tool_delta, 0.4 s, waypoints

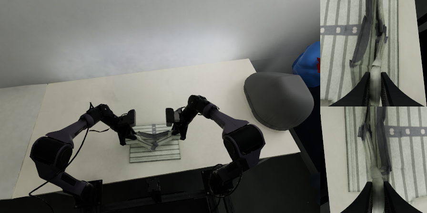R 55 825 349, -40 90 -18, -3 18 98, 12. L -142 838 331, 56 82 -16, 9 -25 -96, 12. Camera 968, -1 86 51, 100 2 0

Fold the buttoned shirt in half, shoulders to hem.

R482453557471503484488 L475542547533497520488
